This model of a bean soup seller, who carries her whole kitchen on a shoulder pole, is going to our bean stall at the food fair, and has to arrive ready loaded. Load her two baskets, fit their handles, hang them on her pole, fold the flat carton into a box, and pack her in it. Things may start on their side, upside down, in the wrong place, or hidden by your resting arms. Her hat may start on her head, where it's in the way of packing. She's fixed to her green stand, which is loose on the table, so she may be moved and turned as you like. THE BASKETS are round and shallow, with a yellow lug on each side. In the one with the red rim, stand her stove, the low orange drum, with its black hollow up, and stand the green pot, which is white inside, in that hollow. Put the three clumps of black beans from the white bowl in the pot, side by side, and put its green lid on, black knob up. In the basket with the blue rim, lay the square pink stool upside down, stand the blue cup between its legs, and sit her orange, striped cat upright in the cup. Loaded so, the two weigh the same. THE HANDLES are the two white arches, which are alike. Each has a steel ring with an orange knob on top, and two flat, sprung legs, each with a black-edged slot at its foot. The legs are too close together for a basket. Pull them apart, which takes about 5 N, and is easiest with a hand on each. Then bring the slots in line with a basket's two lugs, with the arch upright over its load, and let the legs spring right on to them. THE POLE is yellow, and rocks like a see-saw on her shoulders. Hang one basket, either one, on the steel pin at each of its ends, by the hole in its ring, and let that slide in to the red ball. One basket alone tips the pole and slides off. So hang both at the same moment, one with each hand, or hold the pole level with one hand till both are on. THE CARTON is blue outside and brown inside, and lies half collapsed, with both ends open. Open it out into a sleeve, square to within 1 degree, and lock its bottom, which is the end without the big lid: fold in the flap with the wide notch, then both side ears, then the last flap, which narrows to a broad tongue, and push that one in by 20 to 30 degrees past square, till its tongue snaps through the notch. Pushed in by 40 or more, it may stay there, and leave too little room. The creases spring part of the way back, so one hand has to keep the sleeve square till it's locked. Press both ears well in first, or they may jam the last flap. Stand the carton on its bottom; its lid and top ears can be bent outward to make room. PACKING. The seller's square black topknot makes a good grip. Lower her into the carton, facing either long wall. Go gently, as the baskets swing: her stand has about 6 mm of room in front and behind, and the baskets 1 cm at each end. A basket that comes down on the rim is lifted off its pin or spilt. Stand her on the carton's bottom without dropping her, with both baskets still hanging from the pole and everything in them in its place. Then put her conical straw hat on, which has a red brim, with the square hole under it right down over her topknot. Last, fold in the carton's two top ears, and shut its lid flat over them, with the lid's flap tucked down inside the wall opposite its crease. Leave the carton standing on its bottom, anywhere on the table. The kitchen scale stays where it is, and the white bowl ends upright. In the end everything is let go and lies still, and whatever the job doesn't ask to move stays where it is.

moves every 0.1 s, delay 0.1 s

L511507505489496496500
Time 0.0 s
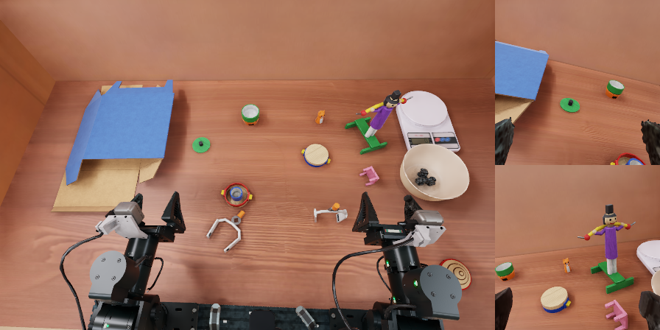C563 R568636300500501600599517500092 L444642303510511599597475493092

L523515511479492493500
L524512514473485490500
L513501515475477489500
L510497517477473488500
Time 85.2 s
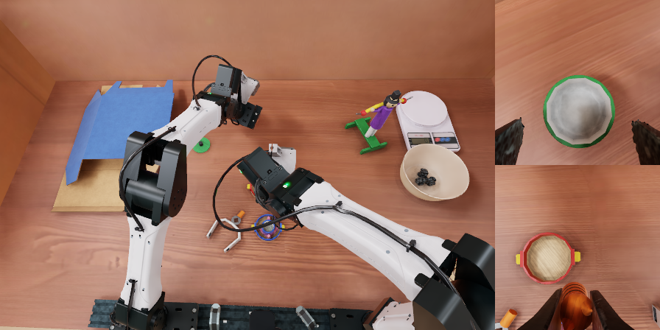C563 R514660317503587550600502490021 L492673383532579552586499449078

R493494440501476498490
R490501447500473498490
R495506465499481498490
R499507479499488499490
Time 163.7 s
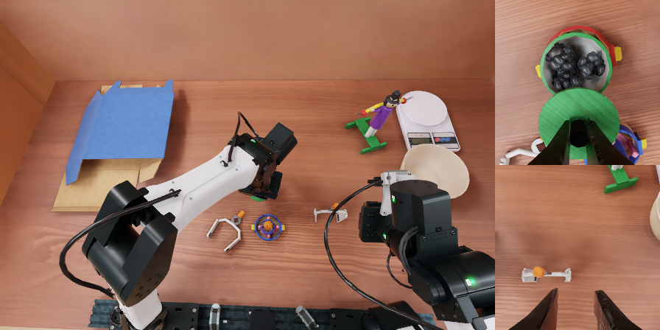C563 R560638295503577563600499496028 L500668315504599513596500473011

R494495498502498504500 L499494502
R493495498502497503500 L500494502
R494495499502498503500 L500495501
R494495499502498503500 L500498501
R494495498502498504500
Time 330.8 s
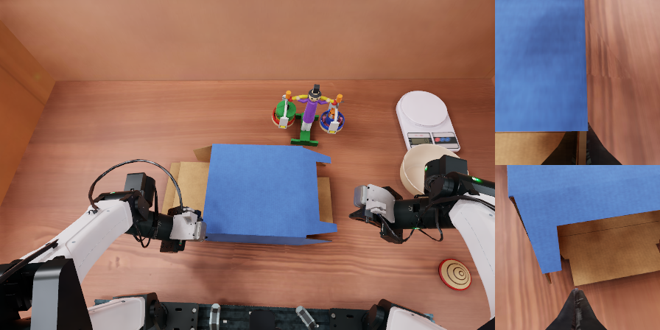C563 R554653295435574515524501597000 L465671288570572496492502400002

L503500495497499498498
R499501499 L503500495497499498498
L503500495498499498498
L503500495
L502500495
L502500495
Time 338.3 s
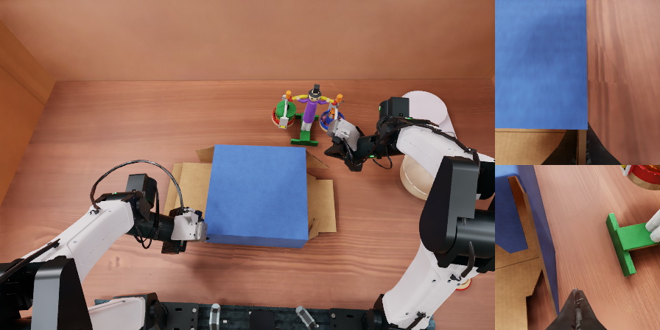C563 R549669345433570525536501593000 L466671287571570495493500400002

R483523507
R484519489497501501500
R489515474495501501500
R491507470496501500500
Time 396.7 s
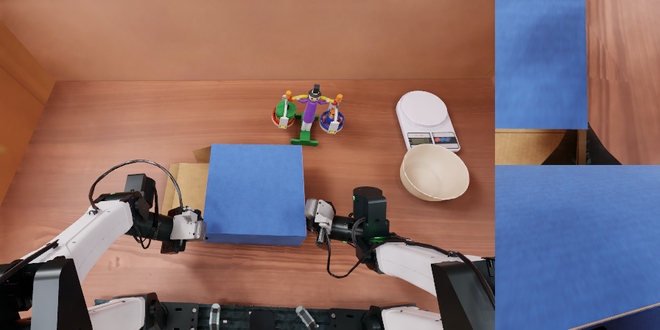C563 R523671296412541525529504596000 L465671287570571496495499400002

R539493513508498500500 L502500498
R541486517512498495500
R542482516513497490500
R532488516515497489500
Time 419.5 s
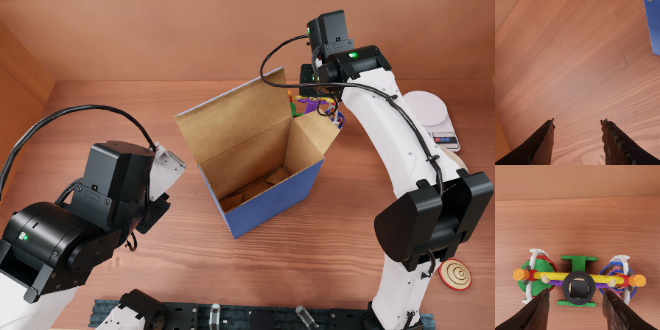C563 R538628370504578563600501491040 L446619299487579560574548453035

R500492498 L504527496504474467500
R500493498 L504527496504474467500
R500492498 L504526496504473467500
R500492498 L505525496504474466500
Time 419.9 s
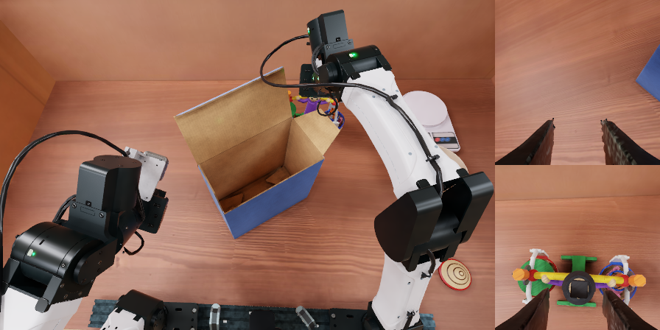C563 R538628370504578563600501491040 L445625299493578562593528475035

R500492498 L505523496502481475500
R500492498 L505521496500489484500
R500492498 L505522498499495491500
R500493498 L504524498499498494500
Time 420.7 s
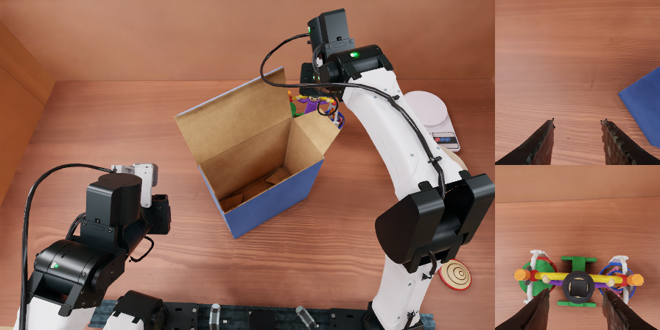C563 R539627370505577564600502491040 L446636298500577564600502499035

R500497499 L503507498
R500498499 L503507499
R500498500 L503507499
R500498500 L503507498
R500498500 L503507498
R500498500 L503507498
R500498500 L503507498
R500498500 L503507498
R500498500 L503507498
R500498500 L502505499
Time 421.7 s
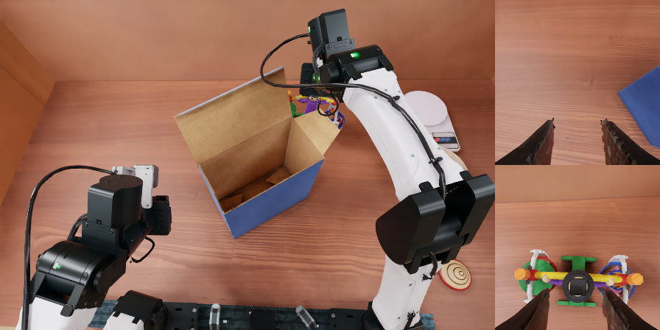C563 R539627370505577564600502491040 L446637298500577564600501499035

R500498500 L502503499
R500498500
R500498500
R500498500
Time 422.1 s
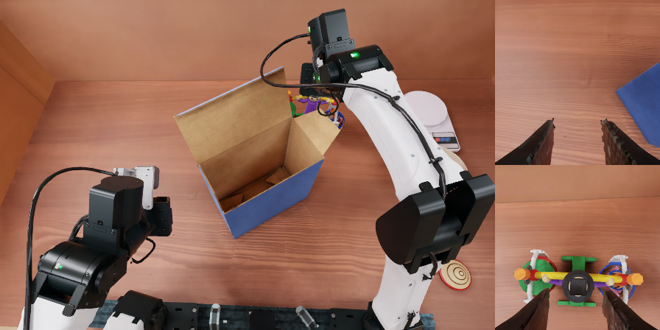C563 R539627370505577564600502491040 L447638298501577563600500499035

R500498500
R500498500
R500498500
R500498500
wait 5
R500505502500501500500
R500509504500502500500
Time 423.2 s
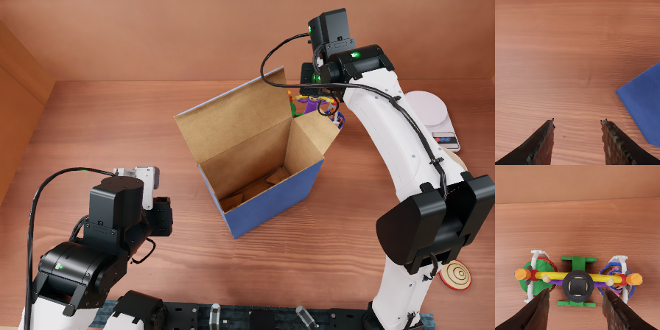C563 R539627370504577564600502491040 L447638298501577563600499499035

R503517505500503500500
R505523506499504499500
R505524505497503499500
R505521505497502499500
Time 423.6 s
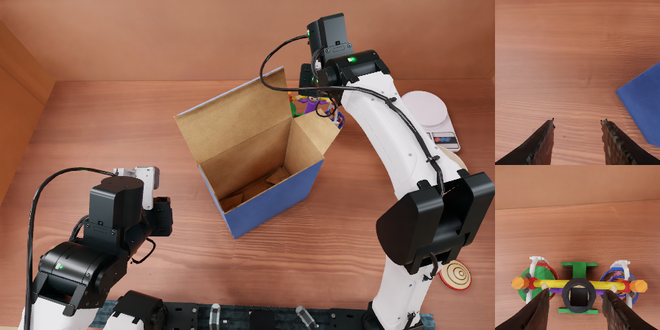C563 R539629372505575566599503489040 L447638298501577563600499499035

R504521505497502499500
R504523504496501499500
R504523503496501499500
R504522503496501499500
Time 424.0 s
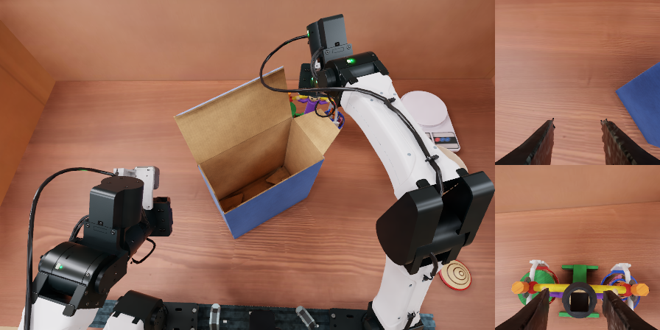C563 R539629373505574567599504488040 L447638298501577563600499499035

R505521502495501498500
R505519502496501499500
R504519502496501499500
R504519502496501499500
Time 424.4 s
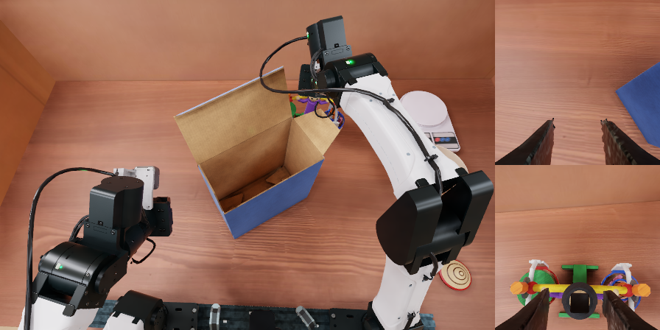C563 R539630373505574567599503488040 L447638298501577563600499499035

R505518502496501499500
R505518502496501499500
R504518502496501499500
R504518502496501499500
R504518502496501499500
R504518502496501499500
R505518502496501499500
R504518502496501499500
R502517502496501499500
R502516502496501499500
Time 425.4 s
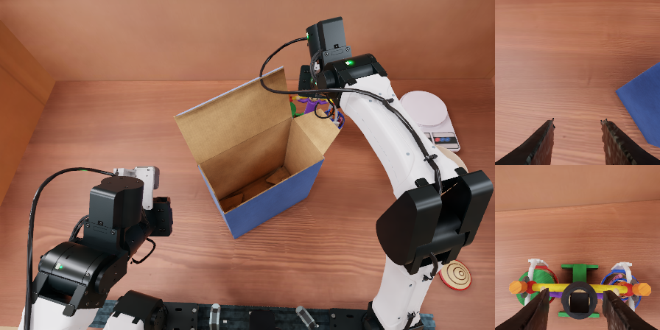C563 R539630373505574567599503488040 L447638298501577563600499499035

R502516502496501499500
R502514502497500499500
R502513502497500499500
R502513502497500499500
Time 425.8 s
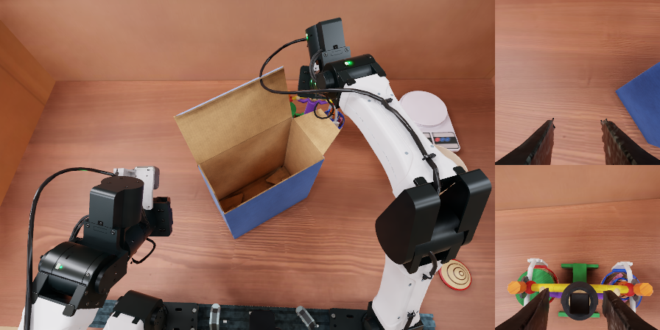C563 R539631373506575566599503488040 L447638298501577563600499499035

R502513502497500499500
R502513502497500499500
R502513502497500499500
R502512501497500499500
R502508501
R502502500
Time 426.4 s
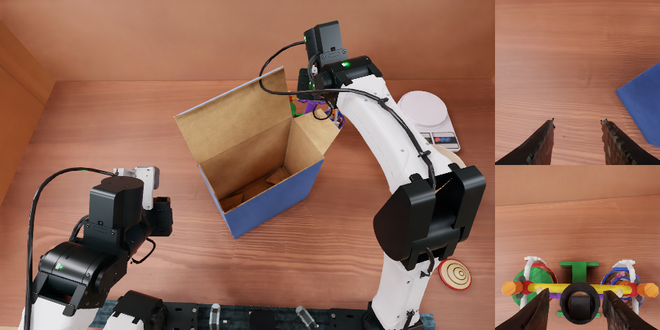C563 R539634373506576565599503488040 L447638298501577563600499499035

hold
hold
R502500500499500500460
R502500500499500500460
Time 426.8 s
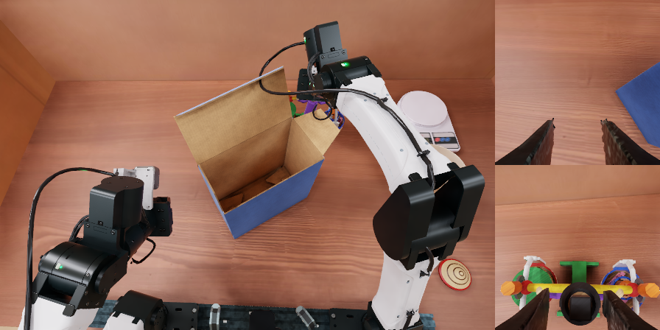C563 R539634373506576564599502488027 L447638298501577563600499499035

R501499501500500500485
R500499501500500500487
R500499501500500500487
R501499501500500500487
R500501503
R499502505
R499494505
R500486505
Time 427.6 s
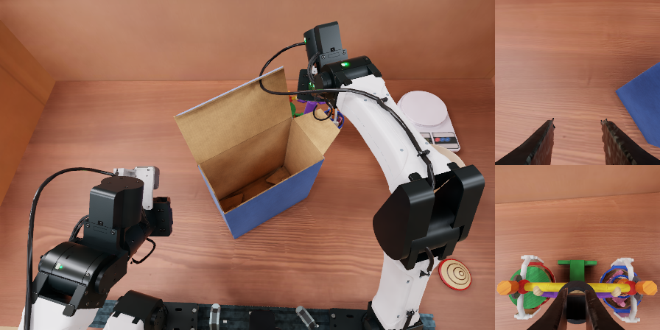C563 R539634373507577564599502488014 L447638298501577563600499499035

R498481504504500500490
R497475502508499500490
R498467499508499500490
R499459495509500500490
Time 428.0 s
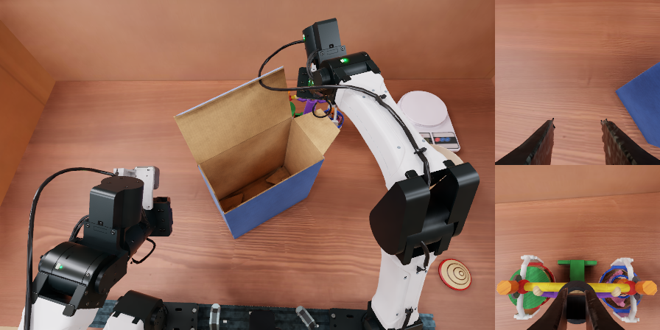C563 R539634374507577563599502487014 L447638298501577563600499499035

R500448492508500500490
R500438489508500500490
R499439492510500500490
R497442500514500501490
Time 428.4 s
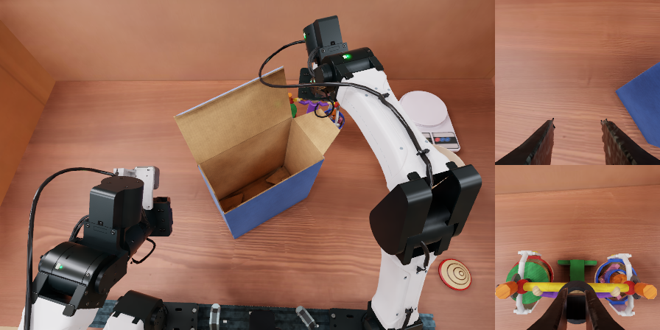C563 R540633371508580559599500487014 L447638298501577563600499499035

R496445503515500502490
R496445502515499502490
R496445502515499502490
R496445502515499502490
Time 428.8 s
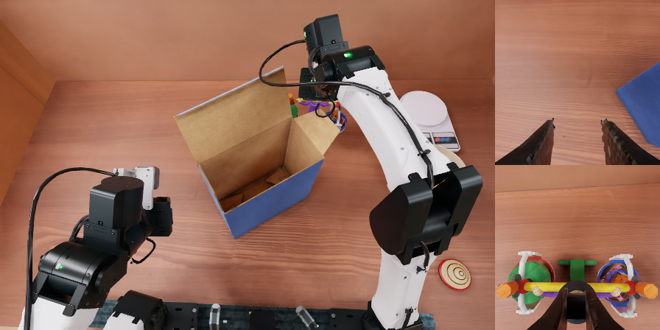C563 R540633370508580559599499487014 L447638298501577563600499499035

R496446502514500502490
R496446502514500502490
R496447501514500502490
R498450500513500502490
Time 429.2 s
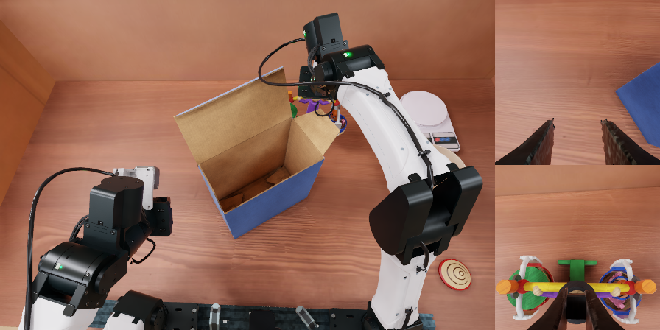C563 R539632371508580560599499487014 L447638298501577563600499499035

R498451500512500502490
R498451500512500502490
R498451500513500502490
R498452500512500502490
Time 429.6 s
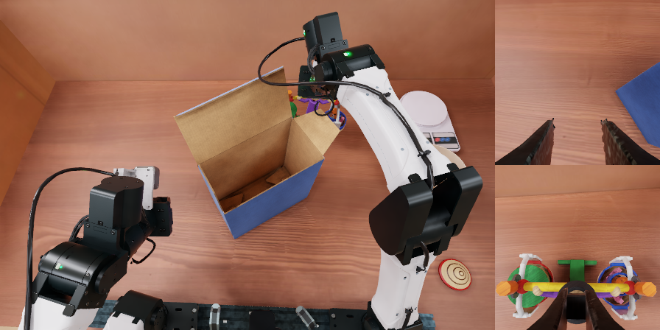C563 R539631371508579560599500487014 L447638298501577563600499499035

R498452499512500502490
R498452500512500502490
R498452499512500502490
R498452499512500502490
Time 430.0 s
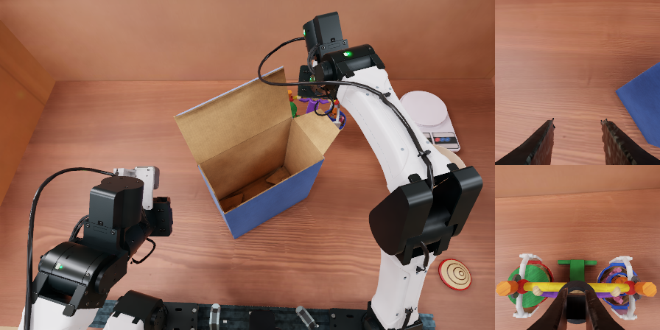C563 R539631371508579561599500487014 L447638298501577563600499499035

R499452499512500502490
R498452499512500502490
R498452499512500502490
R498452500512500502490
R498452499512500502490
R498452500512500502490
R498452499512500502490
R499462500510500501490
R499470500508500501490
R500476500506500501490
R500476500506500501490
R499476500506500501490
R499476500506500501490
R499476500506500501490
R499476500506500501490
R499476500506500501490
R500476500506500501490
R498469499508499501490
R496462499509499501490
R496463499509499501490
R496466499509499501490
R498466499509500501490
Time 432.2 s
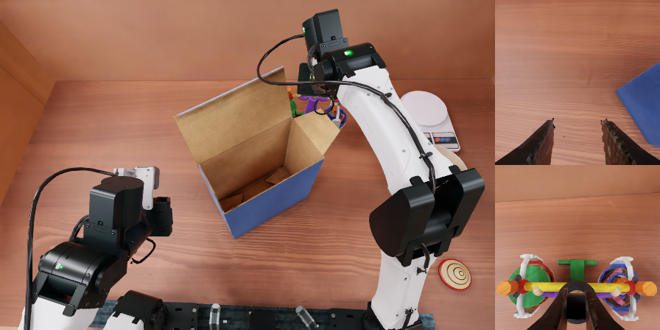C563 R538629371508578562599500488014 L447638298501577563600499499035

R499464500509500501490
R500468500508500501490
R500470500508500501490
R499472499507500501490
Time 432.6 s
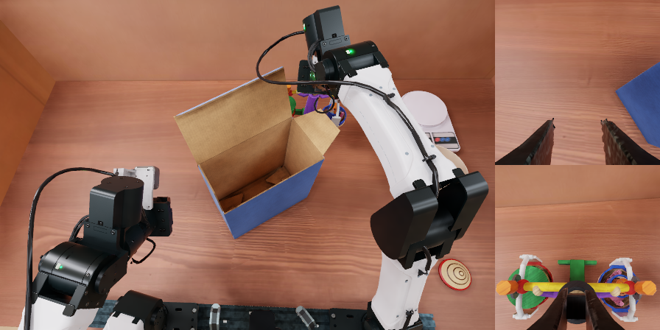C563 R538626371508576564599500488014 L447638298501577563600499499035

R499473499507500501490
R499474500507500501490
R499474500507500501490
R499474499506500501490
R500474499506500501490
R499474500507500501490
R499475499506500501490
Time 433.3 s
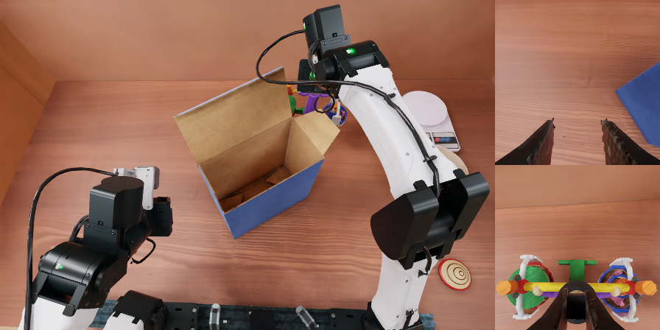C563 R538625371508576564599500488014 L447638298501577563600499499035

R499475499506500501490
R499475499506500501490
R499475499506500501490
R499475499506499501490
R499475499506500501490
R499475499506500501490
R499475499506500501490
R499475499506500501490
R500480500505500501490
R500487499503500501490
R500493500
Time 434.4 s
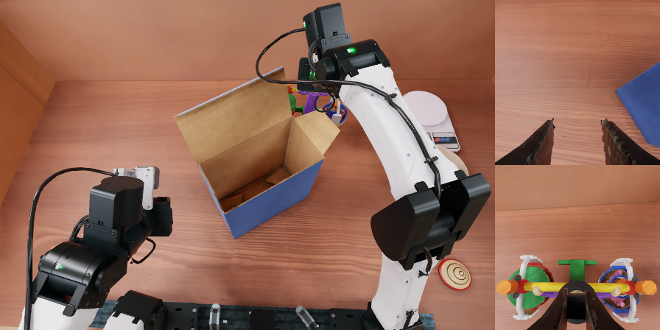C563 R538624371508575565599501488014 L447638298501577563600499499035

R500493500
R500493500
R500493500
R500493500
R500493500
R500493500
R500493500
R500489499
R500486499504500501490
R500486500504500501490
R500486499503500501490
R500486499503500501490
R500484499504500501490
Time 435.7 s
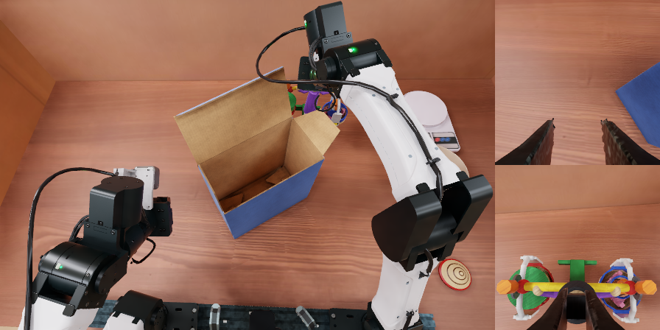C563 R538623371507575566599501488014 L447638298501577563600499499035

R500484499504500501490
R500485499504500501490
R500486499503500500490
R500488500503500500490
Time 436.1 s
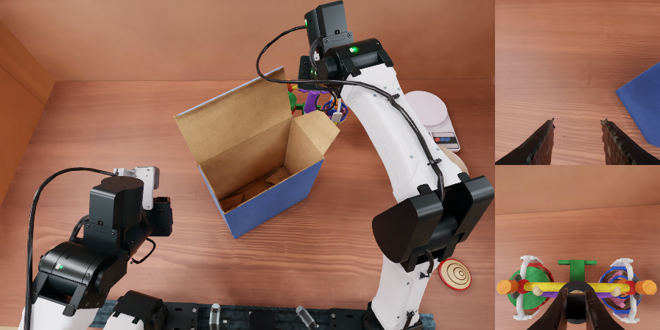C563 R538622371507574567599501488014 L447638298501577563600499499035

R500488500503500500490
R500488500503500501490
R500488500503500501490
R500489500
R500489500
R500488500
R500489500
R500488500503499500490
R500488500
R500488500
R500489500503500501490
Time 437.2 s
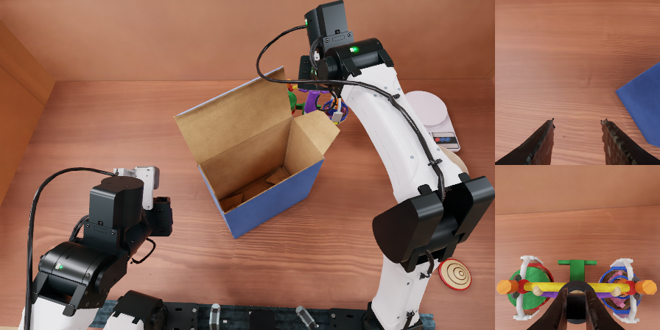C563 R538622371507574567599501488014 L447638298501577563600499499035

R500488500503500501490
R500489500
R500490500
R500490500
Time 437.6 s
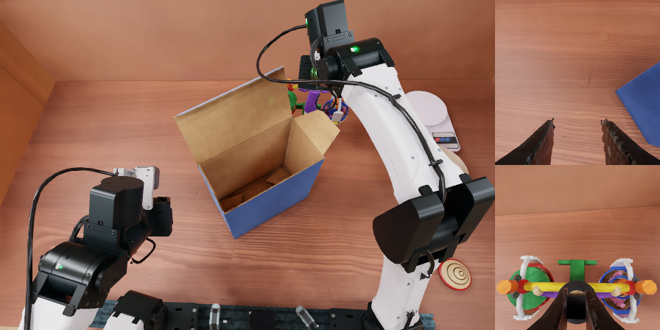C563 R538622371507574567599501488014 L447638298501577563600499499035

R500490500
R500490500
R500490500
R500491500
R500491500
R499494501
R499497501
R499498502
